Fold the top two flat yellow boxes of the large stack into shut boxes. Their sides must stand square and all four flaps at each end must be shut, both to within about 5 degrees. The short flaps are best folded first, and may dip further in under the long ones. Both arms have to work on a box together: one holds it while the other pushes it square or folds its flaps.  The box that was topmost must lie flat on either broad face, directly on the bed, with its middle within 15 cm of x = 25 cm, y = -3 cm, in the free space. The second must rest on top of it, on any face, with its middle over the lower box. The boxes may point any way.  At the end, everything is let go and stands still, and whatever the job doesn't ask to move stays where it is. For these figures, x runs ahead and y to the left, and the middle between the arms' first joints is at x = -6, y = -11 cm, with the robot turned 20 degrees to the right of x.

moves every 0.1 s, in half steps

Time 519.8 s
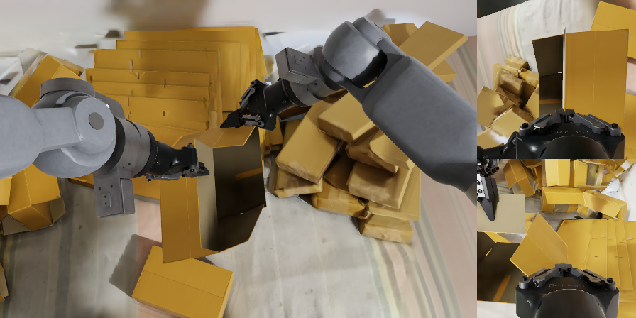C562 R490685365431572503486482597000e592626289 L485673336545586525411546502002e406545266

R520538461
R517532454
R546500483
R571462522
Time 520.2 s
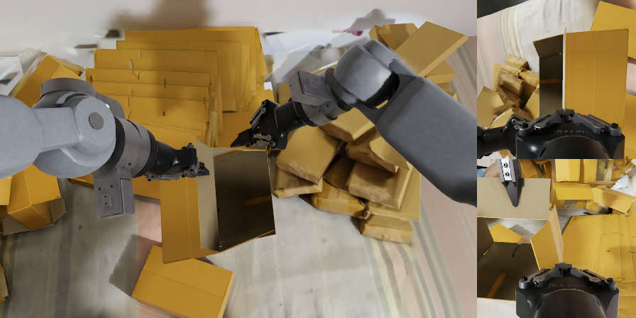C562 R497688360431572501484483597000e599628284 L485673336545586525411546502002e406545266

R590434528501500508500
R595430503500500516500
R573462467498502514540
R540486445499500510540
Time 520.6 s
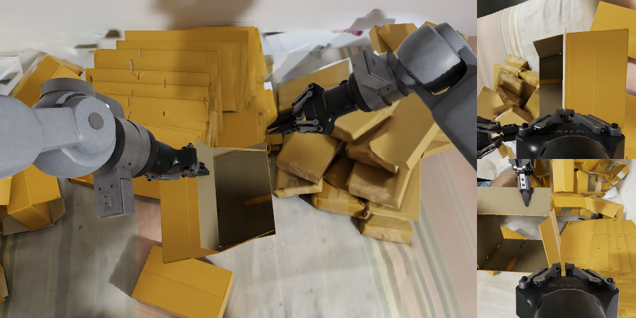C562 R512677358425566501486483597018e607626277 L485673336545586525411546502002e406545266

R513500436499496508531
R509504435499498510512
R510506430499498512500
R511508434497498510500
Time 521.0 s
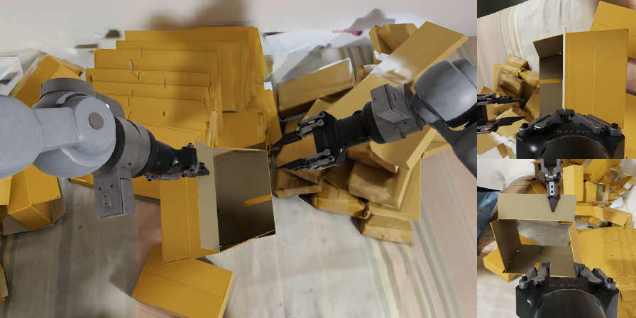C562 R514678345420560499485483597039e616629267 L485673336545586525411546502002e406545266

R505510435497498510500
R502510429499496510500
R504512433499498508500
R503512435499498510500
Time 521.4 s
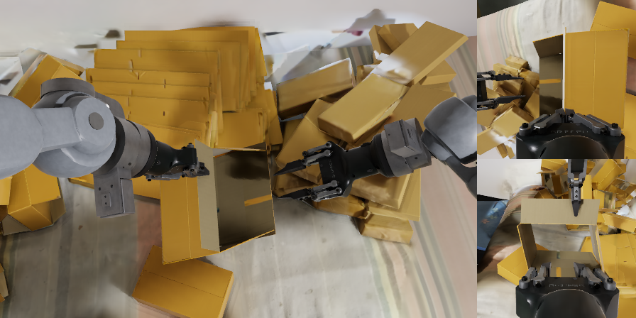C562 R515680333417556497485483597039e622632258 L485673336545586525411546502002e406545266

R500514434499498510500
R501514439497498508500
R502508462499498506500e511518471
R501508470498500504500e509518475
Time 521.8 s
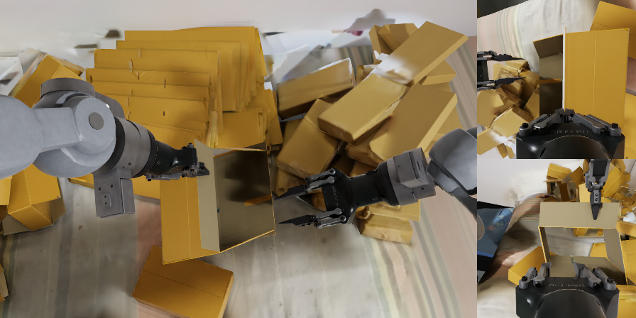C562 R515683322413550495485483597039e626635250 L485673336545586525411546502002e406545266

R501506470499500506500
R501508470
R501506476500500504500
R500504480
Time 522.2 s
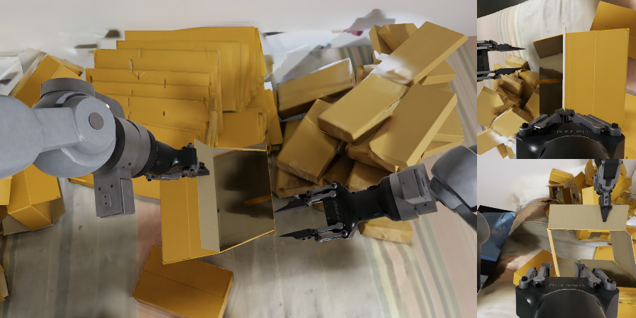C562 R515684317412547495485482597039e627637245 L485673336545586525411546502002e406545266

R500506484
R500506484500500502500
R502506482
R502506484498500502500
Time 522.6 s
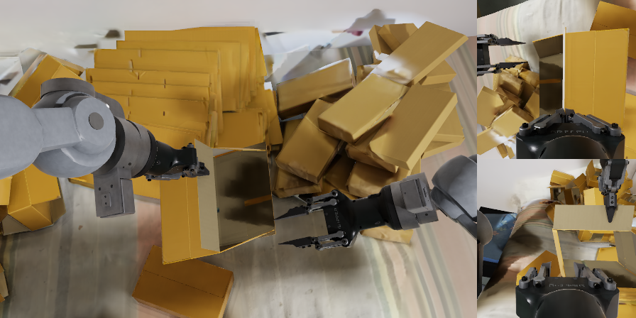C562 R515685314411546495485482597039e628637243 L485673336545586525411546502002e406545266

R501504488
R501504494
hold
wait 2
R475516497498500504500
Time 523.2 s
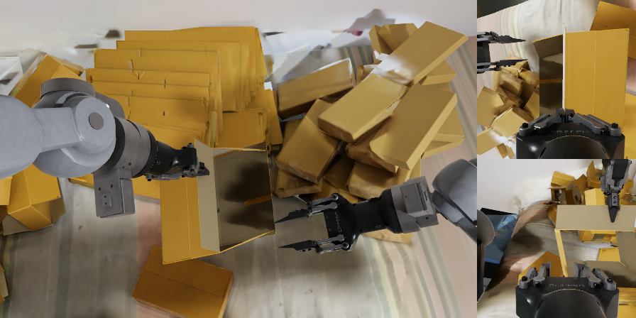C562 R514685313411545495486482597039e628638243 L485673336545586525411546502002e406545266

R449530496495498509500
R459528493495496507500
R459524493498500502490
R449526494500502500490
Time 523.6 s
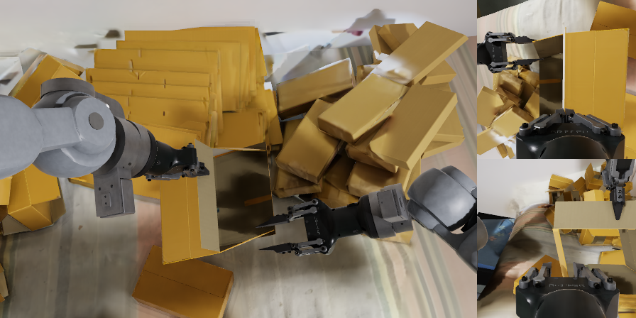C562 R505691312409542494486484598034e626642246 L485673336545586525411546502002e406545266

R441526481498498500493
R456520485
R465514490500498500486
R469512493500498500486
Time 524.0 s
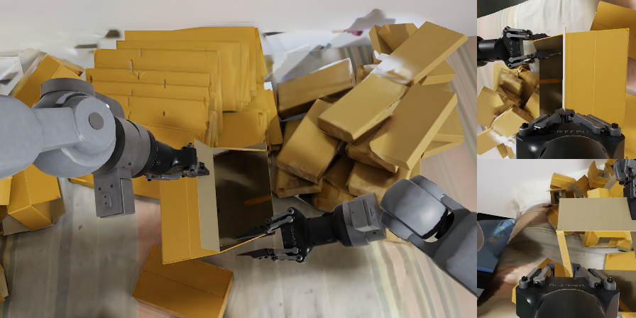C562 R497695310409542493486484598022e623645250 L485673336545586525411546502002e406545266

R473512495500498500490
R477510497e491518507
R484508498e493516505
R493502493500500502484
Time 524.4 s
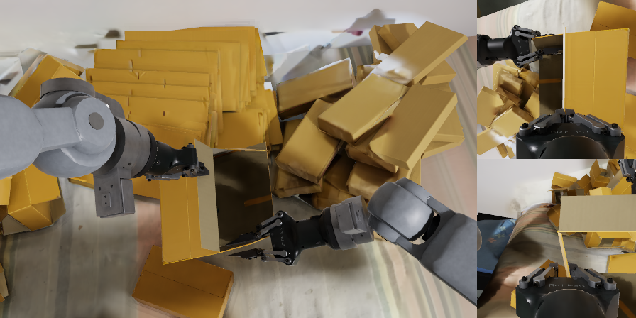C562 R493697309410542493485484598016e622647252 L485673336545586525411546502002e406545266

R499502490500500500484
R500502486500500500492
R501500488
R500500486
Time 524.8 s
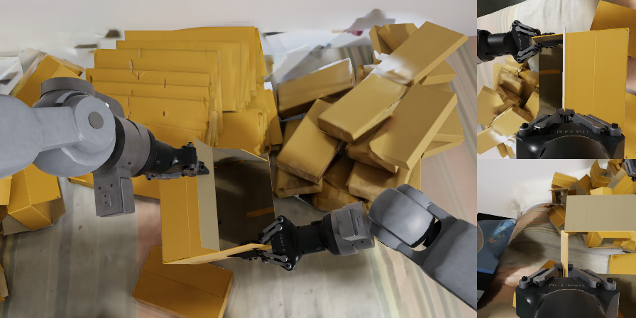C562 R493697307409542493486484598003e622648250 L485673336545586525411546502002e406545266

R501500490
R499500494
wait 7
L500500502500500500526
R500500498 L500500502500500500526
